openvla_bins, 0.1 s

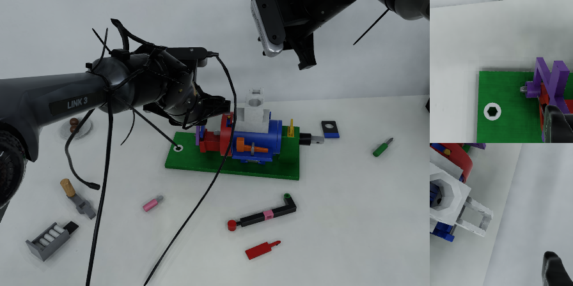R 91 -171 615, -41 20 89, -29 -95 8, 19. L -35 -48 656, 13 14 98, 99 5 -14, 13. Camera 547, -5 -69 -72

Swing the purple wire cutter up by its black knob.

128 128 128 128 128 128 50 129 120 134 128 128 128 22
